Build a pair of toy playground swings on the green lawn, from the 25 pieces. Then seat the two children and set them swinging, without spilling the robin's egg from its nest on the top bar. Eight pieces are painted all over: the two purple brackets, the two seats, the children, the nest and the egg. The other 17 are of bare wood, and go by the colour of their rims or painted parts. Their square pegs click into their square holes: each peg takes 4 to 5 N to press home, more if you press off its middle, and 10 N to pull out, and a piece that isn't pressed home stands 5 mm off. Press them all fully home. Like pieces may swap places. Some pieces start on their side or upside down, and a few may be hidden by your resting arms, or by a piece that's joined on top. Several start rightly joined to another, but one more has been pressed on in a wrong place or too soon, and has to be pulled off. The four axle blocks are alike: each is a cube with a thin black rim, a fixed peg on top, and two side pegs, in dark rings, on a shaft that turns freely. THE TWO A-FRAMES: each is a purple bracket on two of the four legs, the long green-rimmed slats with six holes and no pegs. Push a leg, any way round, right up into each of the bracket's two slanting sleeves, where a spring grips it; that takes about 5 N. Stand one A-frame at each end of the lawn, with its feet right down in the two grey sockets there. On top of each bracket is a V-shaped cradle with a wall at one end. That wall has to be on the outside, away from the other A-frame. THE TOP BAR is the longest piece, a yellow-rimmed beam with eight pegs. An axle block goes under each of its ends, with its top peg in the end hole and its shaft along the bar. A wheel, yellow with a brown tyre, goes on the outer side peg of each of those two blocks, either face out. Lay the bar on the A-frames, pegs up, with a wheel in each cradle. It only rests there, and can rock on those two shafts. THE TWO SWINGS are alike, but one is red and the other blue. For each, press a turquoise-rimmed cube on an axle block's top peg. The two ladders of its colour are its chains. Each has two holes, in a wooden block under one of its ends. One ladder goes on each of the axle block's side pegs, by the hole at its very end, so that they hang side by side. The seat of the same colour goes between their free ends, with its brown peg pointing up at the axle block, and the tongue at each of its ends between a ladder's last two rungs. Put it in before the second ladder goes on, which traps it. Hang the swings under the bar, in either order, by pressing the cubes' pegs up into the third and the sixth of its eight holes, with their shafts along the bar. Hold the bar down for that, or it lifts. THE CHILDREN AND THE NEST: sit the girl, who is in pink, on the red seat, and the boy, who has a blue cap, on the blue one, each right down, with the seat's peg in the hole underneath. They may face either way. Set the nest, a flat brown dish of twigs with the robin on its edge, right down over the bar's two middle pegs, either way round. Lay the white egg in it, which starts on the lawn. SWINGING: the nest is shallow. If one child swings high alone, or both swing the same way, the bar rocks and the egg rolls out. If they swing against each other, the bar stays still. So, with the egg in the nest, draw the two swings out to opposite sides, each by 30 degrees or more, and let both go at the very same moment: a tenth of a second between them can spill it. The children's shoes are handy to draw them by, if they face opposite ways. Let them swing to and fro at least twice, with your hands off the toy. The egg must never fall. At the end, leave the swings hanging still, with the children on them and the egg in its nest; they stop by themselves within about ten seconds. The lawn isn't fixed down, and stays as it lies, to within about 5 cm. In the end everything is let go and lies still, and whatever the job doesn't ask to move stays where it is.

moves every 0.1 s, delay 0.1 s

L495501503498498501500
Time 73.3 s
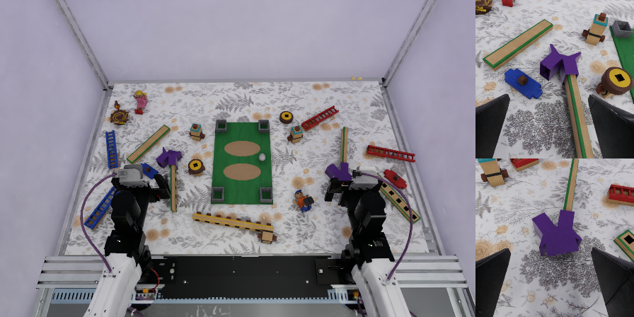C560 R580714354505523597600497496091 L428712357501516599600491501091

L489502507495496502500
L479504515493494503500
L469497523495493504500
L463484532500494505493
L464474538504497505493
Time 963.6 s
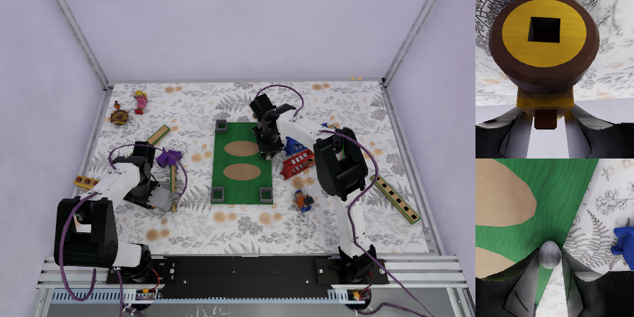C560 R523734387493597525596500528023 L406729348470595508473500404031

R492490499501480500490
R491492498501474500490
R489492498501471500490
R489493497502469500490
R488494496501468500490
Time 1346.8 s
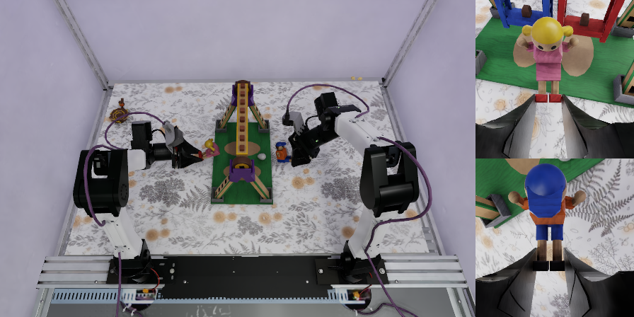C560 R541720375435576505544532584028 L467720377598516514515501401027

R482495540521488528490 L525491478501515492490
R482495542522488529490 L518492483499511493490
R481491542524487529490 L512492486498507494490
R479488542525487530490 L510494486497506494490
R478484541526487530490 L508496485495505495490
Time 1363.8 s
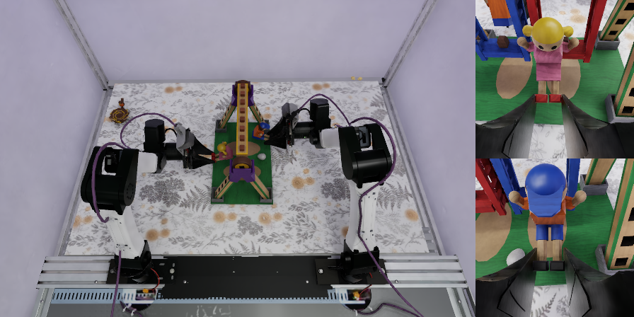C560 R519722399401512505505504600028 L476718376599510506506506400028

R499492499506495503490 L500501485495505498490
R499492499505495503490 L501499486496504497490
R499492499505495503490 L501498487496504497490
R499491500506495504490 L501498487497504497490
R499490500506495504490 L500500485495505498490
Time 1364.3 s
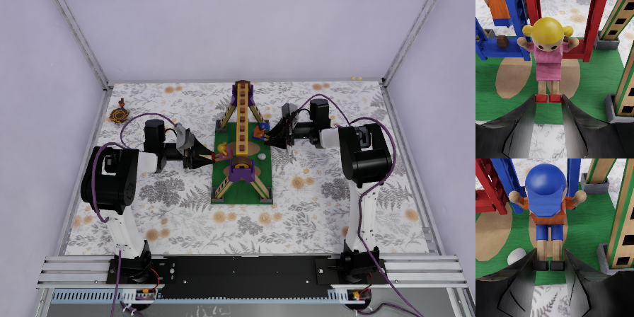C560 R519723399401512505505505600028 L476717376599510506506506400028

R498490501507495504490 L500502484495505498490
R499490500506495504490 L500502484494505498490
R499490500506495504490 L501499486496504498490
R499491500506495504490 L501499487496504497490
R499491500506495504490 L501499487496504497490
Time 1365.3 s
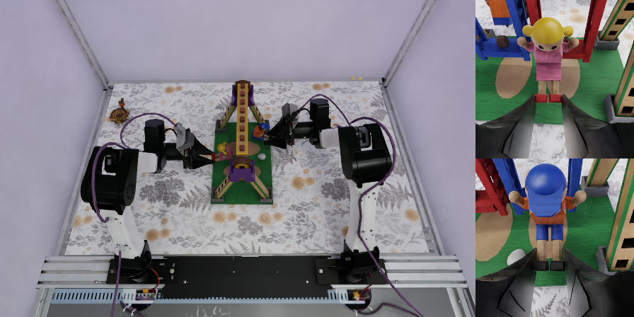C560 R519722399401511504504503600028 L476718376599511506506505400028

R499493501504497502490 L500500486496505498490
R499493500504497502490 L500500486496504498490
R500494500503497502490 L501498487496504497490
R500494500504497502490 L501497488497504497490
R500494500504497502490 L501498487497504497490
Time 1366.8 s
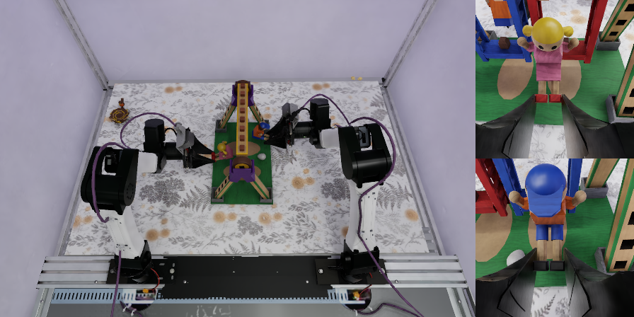C560 R519722399401511504504502600028 L476718376599511506505505400028

R500494500504497502490 L500501485495505498490
R500494501504497502490 L500500486496504498490
R500494501504497502490 L501499486496504498490
R500495501504498502490 L501498487496504497490
R500495502503498501490 L501498487497504497490
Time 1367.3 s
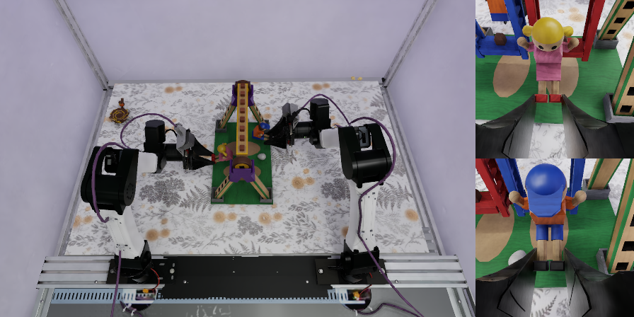C560 R519721398401510503503502600028 L476718376599511506505504400028

R500495502503498501490 L501499487496504497490
R500495501503498501490 L500501485495505498490
R500494502504498502490 L500502484494505498490
R500494503504498502490 L500503484494505498490
R500494503504498502490 L500500486496504498490
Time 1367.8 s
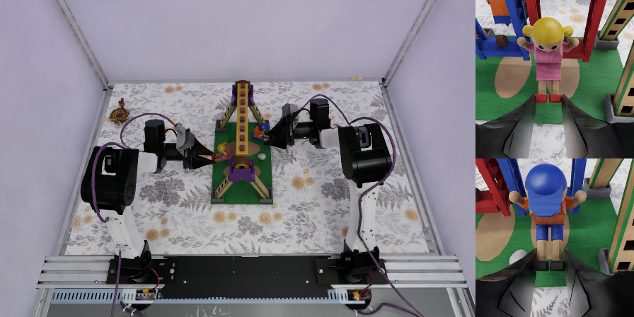C560 R519722398401510502503502600028 L476718376599511506505504400028

R500494502503498502490 L500499486496504498490
R500494502503498501490 L501499486496505498490
R497494502503498501490 L503499486496504498490
R495494502503498501490 L506498487496504499490
R493493503504499501490 L508497488496504500490
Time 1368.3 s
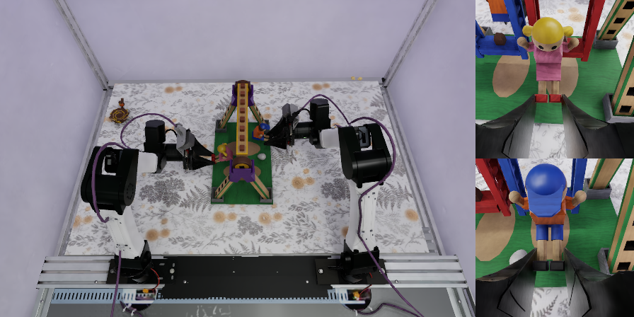C560 R518722398401510502502503600028 L476718375599511505505504400028

R491493504504499501490 L508498488496504501490
R493493504504499501490 L505498490496503501490
R496495505504500501490 L502496493497502500490
R499496505503500501490 L500496494
R500497506503501501490 L500495494
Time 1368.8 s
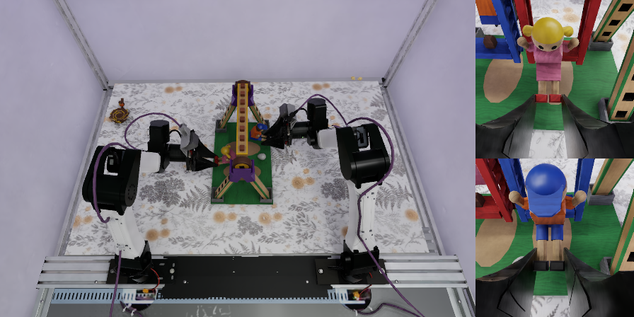C560 R516721398400510501501501600028 L478719374599512503503501400028

R500498505 L500495494
R500498504 L500495494
R500498504 L500495494
R500499503 L500495494
R500500503 L500495494
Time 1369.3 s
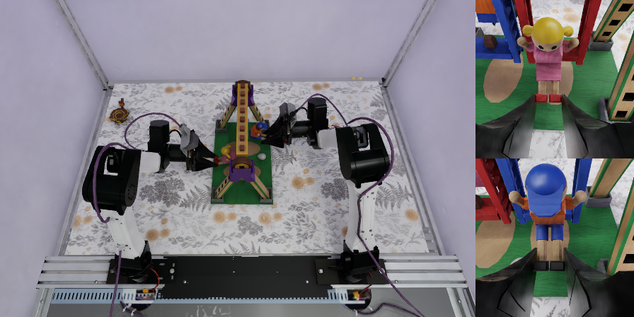C560 R516720398400509501501500600028 L478719374599512503503501400028

R500500503 L500495494
R500500503 L500495494
R500500503 L499495494
R500500503 L500495494
R500500503 L500495495
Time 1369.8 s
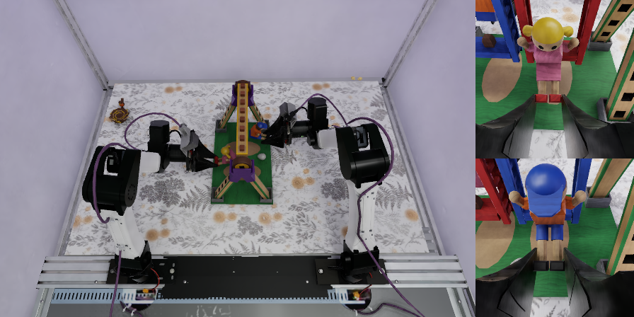C560 R516720398400509501501500600028 L478719373599512503503500400028

R500500503 L500496496
R500500503 L500497496
R500500502 L500497496
R501500502 L500497496
L500496496
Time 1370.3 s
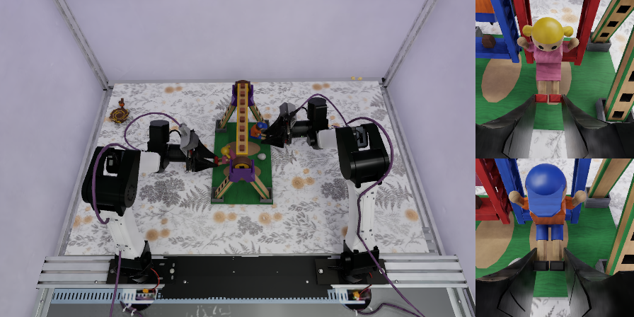C560 R516720398400509501501499600028 L478719373599512503503500400028

L500497496
L500497496
L500497496
L500497496
L500497496
L500497496
R497499500 L503497496500501500490
R494499499500500499490 L506496495500501501490
R491499498 L509497495
R488499496 L510498495499501503490
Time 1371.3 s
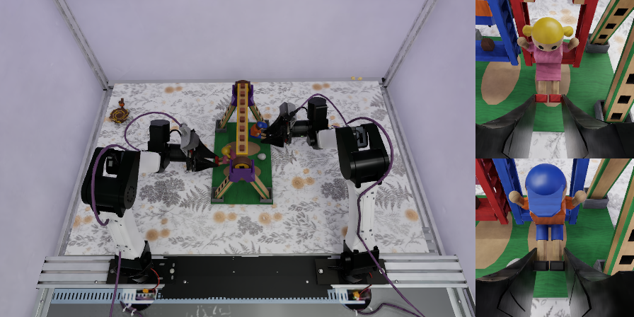C560 R515720399400509502502498600028 L480717372599512501501501400028

R487498496500500498490 L509500498499499503490
R488497497 L508501501499498504490
R491497499 L506500504501498503490
R492496499500500498490 L506500504500498503490
R491495499 L507498505500498503490
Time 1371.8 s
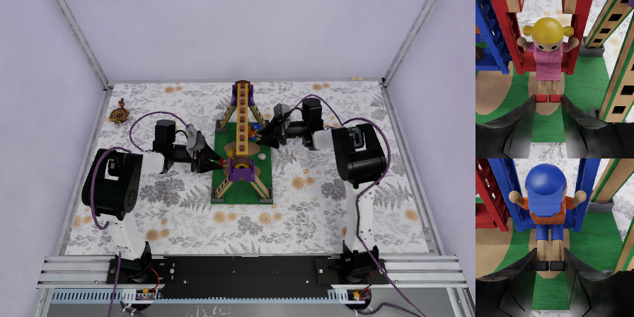C560 R512721398401511501501499600028 L483717371599515500500499400028

R492495500 L506498505501498503490
R493493501 L504497505
R496492502 L501498505
R497491502 L500498505
R497491502 L500498505
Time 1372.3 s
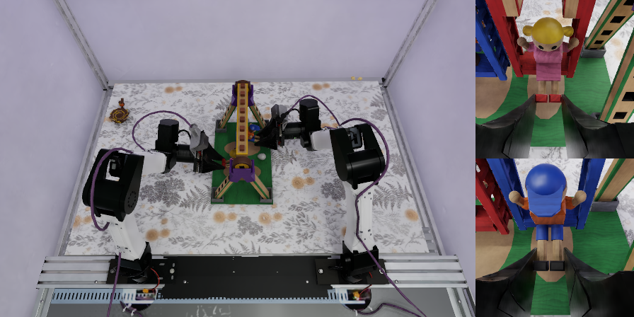C560 R510722397401512501501501600028 L485717370599517500500499400028

R497491502 L500498505
R497491502 L500498505
R497491502 L500498505
R497491502 L500498504
R497491502 L500498503
R497491502
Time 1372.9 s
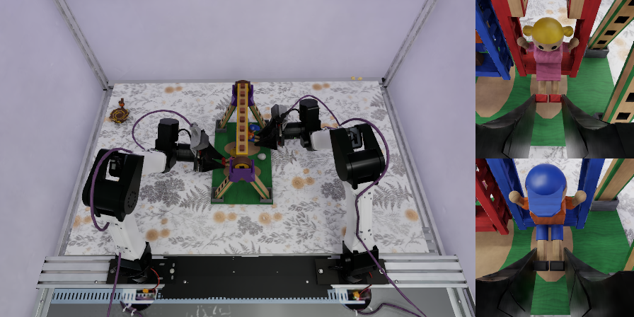C560 R510722397401512501501501600028 L484717372598518501501500400028

R498491502
R499492502
R500493501
R500494501
R500494501
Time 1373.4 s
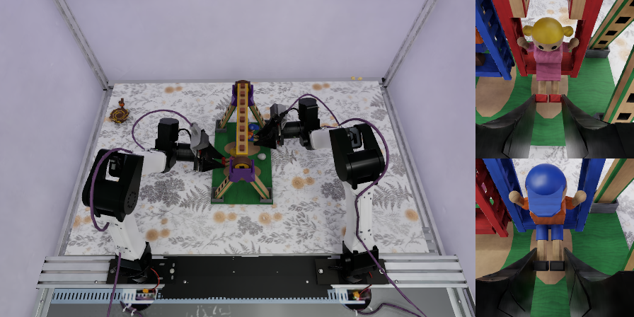C560 R510721397401512501501500600028 L484717372598518502502500400028

R500494501
R500494501
R500494501
R500494501
R500494501
R500494501
R500494501
R500496500
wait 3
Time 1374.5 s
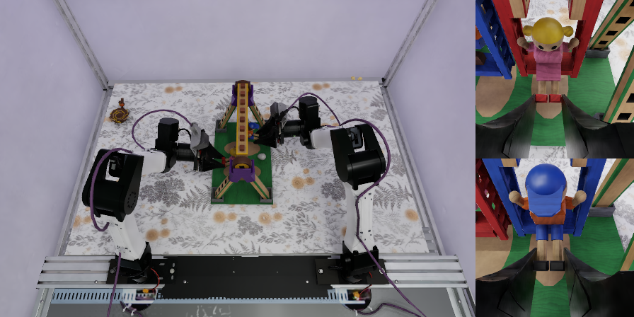C560 R510719398401512501501499600028 L484717372598518502502500400028

hold
R499501499499500499490 L501499500
R497501499499501498490 L502499500500501500490
R495501498 L503498501500502501490
R494499499500501498490 L504498500499503501490
R494499499 L505501499
R494500500500501498490 L505505497
R495502500 L506507497
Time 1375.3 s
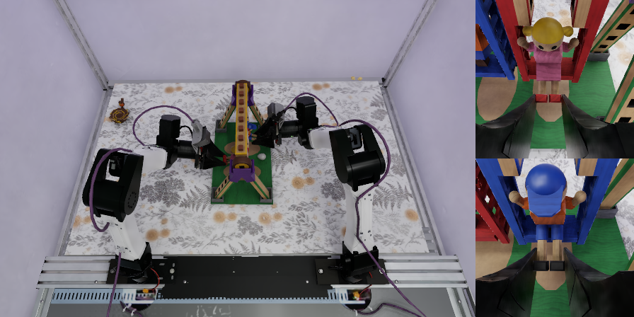C560 R507719397401514502502499600028 L486715372598518500500499400028

R494502501 L506508498
R495503501 L504510500501500501490
R496504501 L502512501501500502490
R497505501500501499490 L501512500
R498507501500501498490 L500512500
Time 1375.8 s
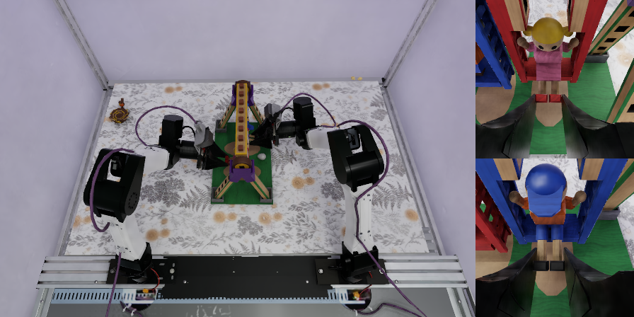C560 R506720397401515502502499600028 L487715372598519499499501400028

R499506501 L500512500
R500506501 L500512500
R500504501 L500511500
R500503501 L500511500
R500503501 L500511500
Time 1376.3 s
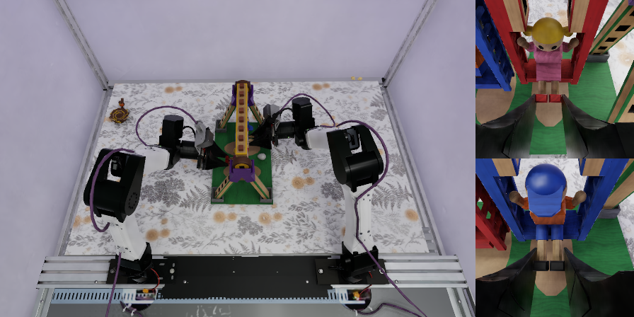C560 R506721397401517503503498600028 L487716372598519499499501400028

R500503501 L500511500
R500503501 L500511500
R500503501 L500511499
R500503500 L499508499
R500503500 L499504499
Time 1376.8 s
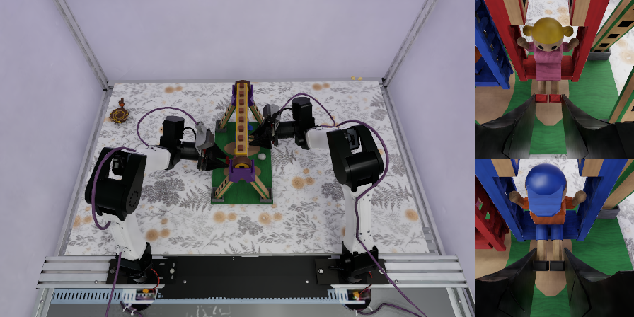C560 R506721397401517503503498600028 L487718372598520499499500400028

R500503500 L499502499
R500503500
R500503500
R500503500
R500503500
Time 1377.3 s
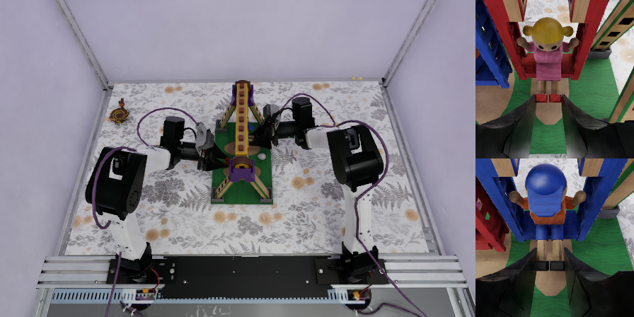C560 R505720397401517503503498600028 L487718372598520499499501400028

R500503500
R500503500
R500503500
R500503500
R500503500
R500503500
R500503500
R500503500
R500503500
R500503500
R501504500 L500501499499500502490
R501505500499499498490 L501501499
R504505501499500497490 L500501500500500504490
R506505502498500497490 L501498501500500504490
R505506499498500496490 L501497502501500505490
R503506498498500496490 L501497500500500505490
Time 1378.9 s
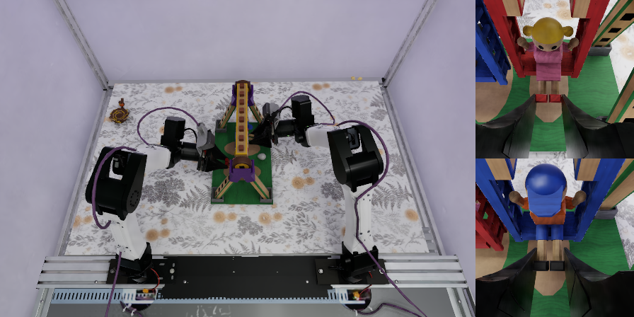C560 R506720398402519502502497600028 L487719372597523499499500400028

R503505498498500495490 L500497500500499506490
R503504499499501495490 L499497500500499506490
R503502499499501495490 L499496500500499507490
R503501499500501495490 L498496500501499508490
R503498499500500495490 L498496499501498509490
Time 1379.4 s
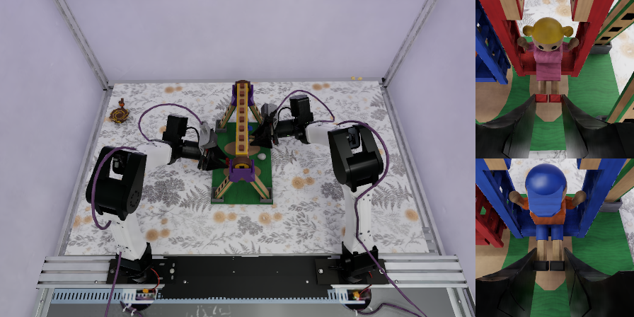C560 R506722398403524502501499600028 L488719372596528497497499400028

R503498499500500495490 L498496499501498509490
R503498499500501494490 L498496499501498509490
R504498498500501494490 L498496500500498509490
R504498498500501493490 L497495499500499510490
R504498498500501493490 L497495499500498511490
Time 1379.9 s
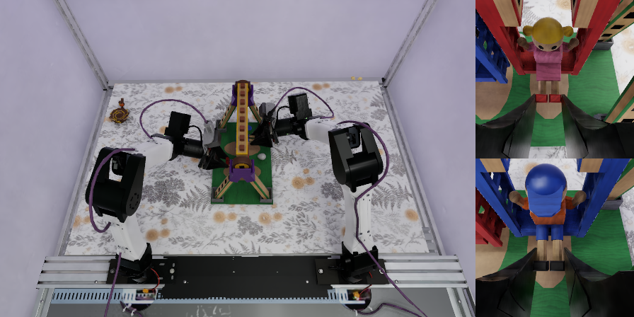C560 R506722398404528501500498600028 L488718372594535498498499400028

R505498498500502492490 L496495499501498512490
R505498497499502492490 L496495499501498512490
R506498497499502492490 L495496499501498512490
R506497497499502491490 L495497499501498513490
R506497497500502491490 L495498499501498511490
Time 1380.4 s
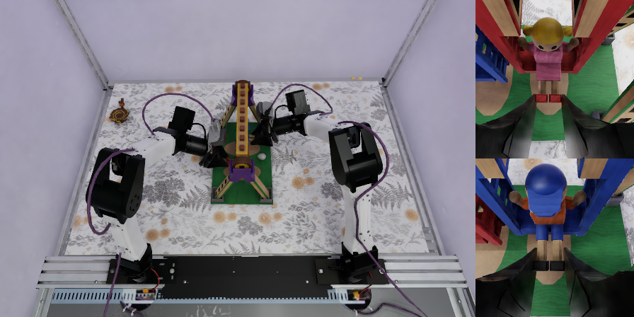C560 R507722398406535501500499600028 L488717372589545498497499400028

R506497497500502490490 L495498499500498508490
R507498496500501490490 L494499499500498506490
R508500497499501489490 L494499500500498505490
R508500496499501492490 L495499500501498505490
R507500496499501494490 L495499500500498504490
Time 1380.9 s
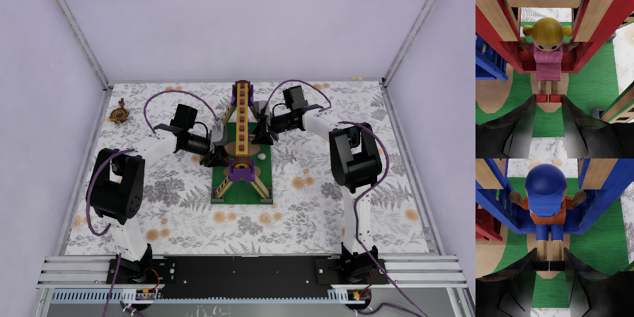C560 R508721398410544501500498600028 L488717372588548498497500400028

R505500496499501497490 L495499500500498504490
R505501497499501497490 L495499500500498504490
R505501497500502497490 L496499500500498504490
R505501497500502497490 L496499500500498504490
R505501497500502497490 L495499500500498504490
R504501497499501497490 L495499500500498504490
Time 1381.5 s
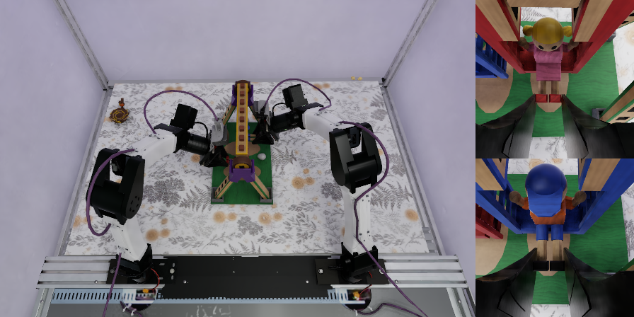C560 R508721398411545501500498600028 L488717372588548498497500400028

R504501496 L495499500500498504490
R504501496 L496499500500498504490
R504501496 L496499500500498504490
R503501497 L496499500500498504490
R503501497 L496499500501498503490
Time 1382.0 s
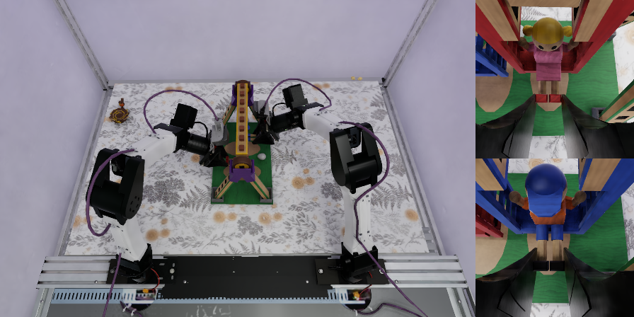C560 R508721398411545501500498600028 L488717372587549498497500400028

R503501497 L497499500501498503490
R503501497 L497500500501498503490
R503501497 L497500499500499503490
R503501497 L497500499
R502501498 L497500499
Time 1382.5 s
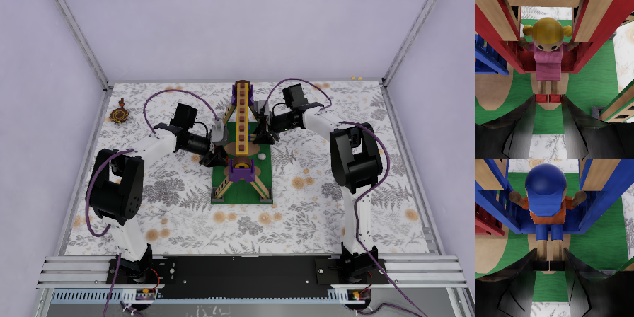C560 R508721398411546501501498600028 L487717372587549498498500400028

R502501498 L497500500
R501501498 L497500500
R501501499 L497500500
R501501499 L497500500
R501501499 L497500500
L498500500
R501501499
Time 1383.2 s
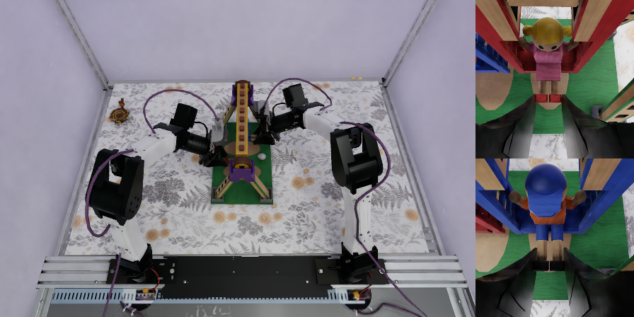C560 R509721398412547501501498600028 L487716372587550498498500400028

R501501499
hold
R501501499
R501499499500501500531 L499499500500499500531
R501497499500501500531 L500498500500499500531
R500497499500500500529 L500498500500499500529
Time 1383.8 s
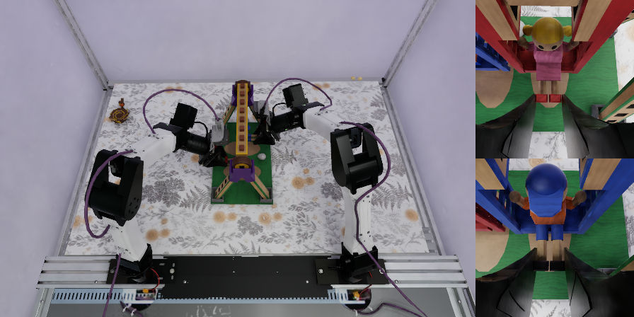C560 R509722398412548502502498600056 L486717372585553499499500400055

R499495498 L502495500
R498494499 L504494499500501497500
R497492500501499503500 L504493499500501496500
R503490501501500503500 L499490500500501496500
R509487502501500503500 L494487502501501496500
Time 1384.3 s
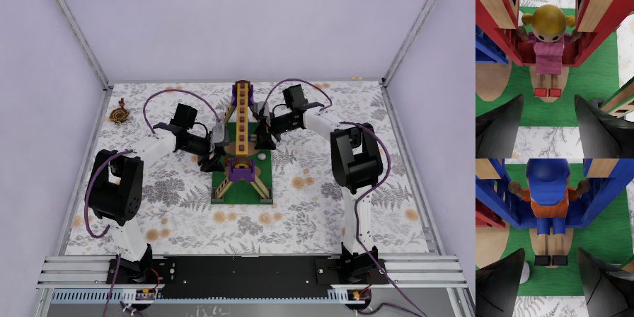C560 R510723397413550502502500600058 L485718372584555500500499400058

R516483502501500503500 L488482502501501496500
R521479501502499504500 L483477504502501495500
R526475503503500504500 L478473505503501494500
R526472503503499505500 L477471503503502494500
R523470502503498506500 L476469500503503493500
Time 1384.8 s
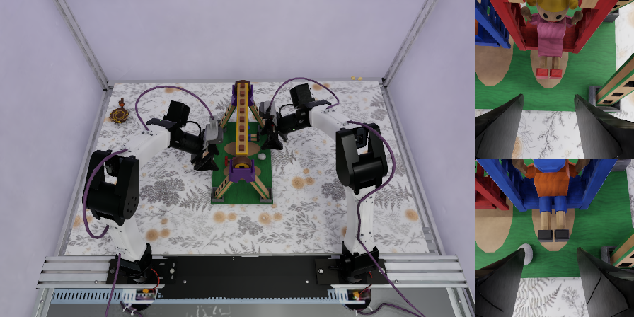C560 R518721396415552503504501600058 L478716373582557500502497400058

R521469501503497506500 L476467498503504492500
R521471497502499508500 L472468499503498491500
R522473493502501509500 L469468501503492491500
R514479490502502510500 L466474507503486490500
R505489487501502510500 L466480512503484490500
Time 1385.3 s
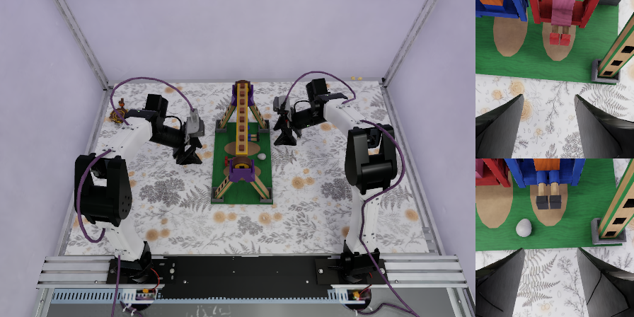C560 R528715396414551506506499600058 L463707375581557510510502401058

R497495489501501510500 L473491510501486490500
R492499493502502510492 L475497515500486490500
R489498494502502510492 L474498519502485491500
R488496495503502510495 L472497522503485491500
R488493498503502511500 L469498525504484491507
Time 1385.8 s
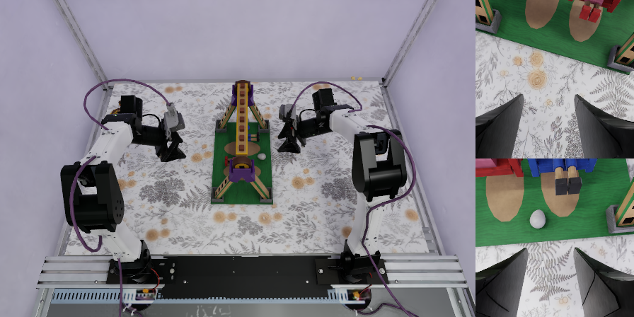C560 R530719390414550508510501599050 L450708380579556526531501405058

R488494498503502511500 L468498527505484492507
R487495496503502511500 L467501528504484492505
R487495495503502510494 L466503529504484493506
R487494496503502510494 L464507530504484493505
R487493497504502510500 L463512530503484494500
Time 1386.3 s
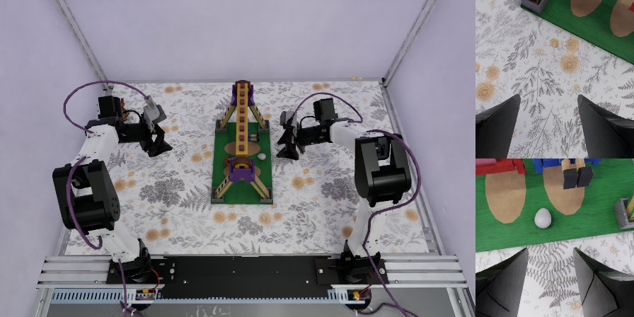C560 R529723387412546513516501599045 L436707389573552545550504414069

R489492499503501510500 L462514530502484494505
R490491500503501509500 L461513531502483495505
R490489501503500509500 L461512531503483495500
R491488500503499508500 L460510532504483495505
R491488500503499507500 L459509533505483496505
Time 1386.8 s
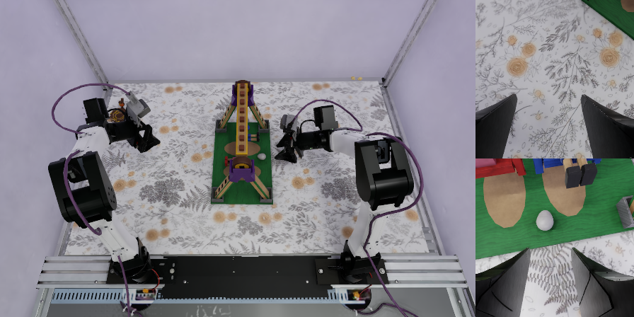C560 R528724387412543518520500598045 L422713398562551559568502427075

R491488500502498507500 L458509534505483496500
R492489499502498506500 L458507535506483497506
R492490499501497506500 L457504537507483497506
R492490498501497506500 L455499539508482498500
R492490498501497506500 L454496540509482498506
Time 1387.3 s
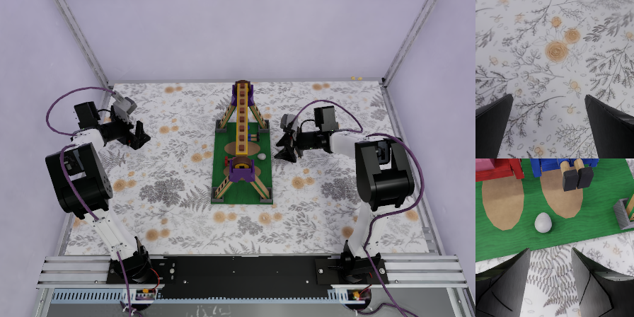C560 R528724387412542519521499598045 L408720407549551570582499443083

R492490498501497506500 L453496540509481499505
R492490498501497506500 L455497537509482499500
R492490498501497506500 L457497535509482499500
R493491498501497505500 L459496533509482499500
R495494498501498504500 L462494530509484499500
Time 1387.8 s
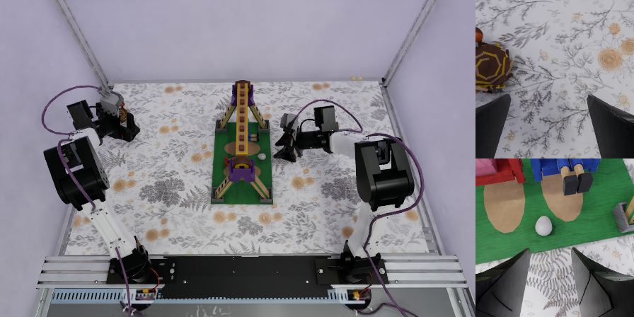C560 R527722387410540518520499598045 L394724416532551580593500463088

R497496498 L468491527509487499500
R499498499 L473490524509488499500
R499499499 L476490522509489499500
L479490521509489500500
L481491520508491500500
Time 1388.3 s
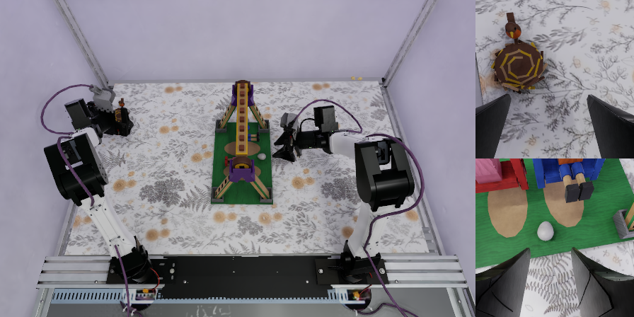C560 R526721387409538518519499598045 L387725421520550585597500477088

L482490519508492500500
L484489519509493500500
L488489517509495500500
L489490516509493500500
L489490516508490500500
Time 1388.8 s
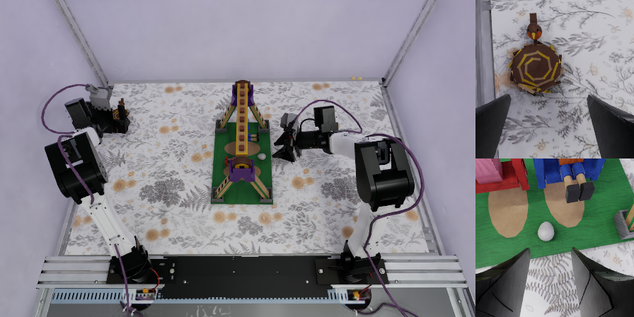C560 R526721387409538518519499598045 L383726423511549586599500487088

L491490515508492500500
L492491513508495500500
L497492512508498500500
L499492511507500500500
L500493511507501500500
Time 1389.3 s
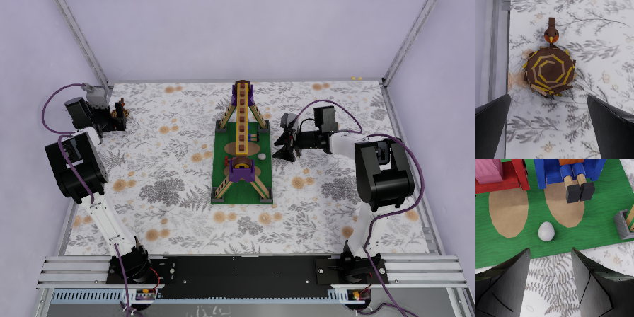C560 R526721387409538518519499598045 L379725424503548588600501495088

L501494510507501500500
L501494510507502500500
L501494510507502499500
L501494510507502499500
L502494510507502499500
L501494510507502500500
L501494510507502500500
L501494510507502500500
L502494510507502500500
L502494510507502500500
L502494509506502500500
L502494508506502500500
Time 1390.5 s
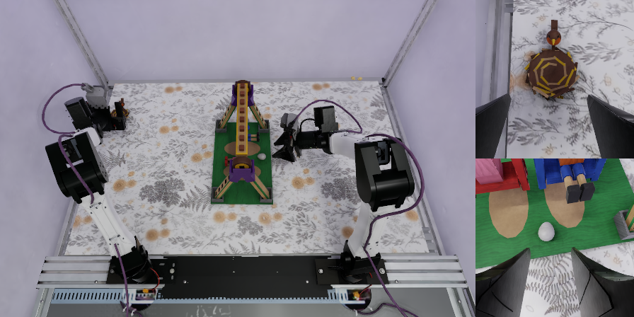C560 R526721387409538518519499598045 L379725425503547588600502496088

L502494508506502500500
L502494508506502500500
L502494507505502499500
L502495507505502499500
L502495507505502499500
L502495507505502500500
L502495507505502500500
L502495507505502500500
L502495507505502500500
L502495507505502500500
